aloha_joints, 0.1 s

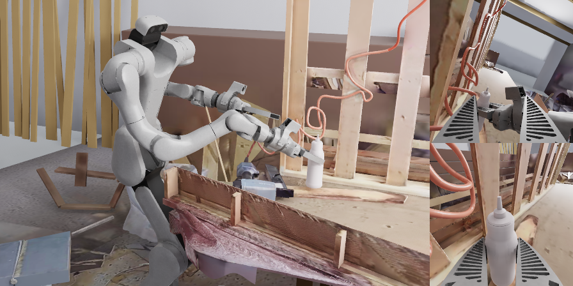R joints -54 8 -42 -98 2 -54 7, 422 291 147, 57 66 -48, 76 -66 0, 64. L joints 145 0 -8 -162 -28 5 -1, 242 253 306, 99 -1 -12, 4 -94 35, 96. Base. Camera 983 -1494 877, -47 81 -34, 87 50 0
[2.529, 0.001, -0.135, -2.833, -0.489, 0.083, -0.016, 0.80, -0.938, 0.144, -0.735, -1.702, 0.029, -0.938, 0.115, 0.54, 0.000, 0.000, 0.000]

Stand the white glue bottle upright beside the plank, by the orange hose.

[2.529, 0.001, -0.135, -2.833, -0.489, 0.083, -0.016, 0.81, -0.916, 0.172, -0.757, -1.627, 0.032, -0.894, 0.117, 0.20, 0.000, 0.000, 0.000]
